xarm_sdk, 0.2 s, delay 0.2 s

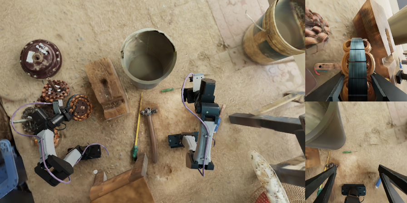R 277 -347 315, 45 2 -90, 1 -100 -2, 90. L 275 324 115, 51 -55 -66, -14 -81 57, 32. Camera 194 -124 1305, 5 -2 -100, -13 -99 1
right.set_servo_cartesian([276.8, -347.0, 314.5, -178.8, -26.5, 0.1])
right.set_gripper_position(850)
left.set_servo_cartesian([275.3, 324.4, 114.7, 139.0, -29.4, 13.5])
left.set_gripper_position(306)

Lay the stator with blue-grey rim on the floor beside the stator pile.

left.set_servo_cartesian([283.0, 329.1, 107.7, 139.0, -30.7, 13.6])
left.set_gripper_position(0)
